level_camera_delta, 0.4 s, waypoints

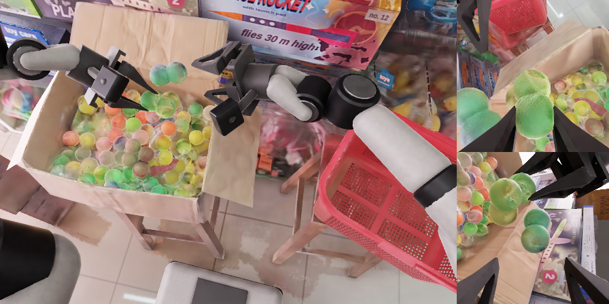R -45 487 356, -86 38 33, -27 -90 34, 64. L -152 516 334, 72 69 -10, -51 42 -75, 31. Camera 1558, -1 91 40, 100 1 0

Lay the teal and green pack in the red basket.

R500500500500500500501 L505505492500506499469
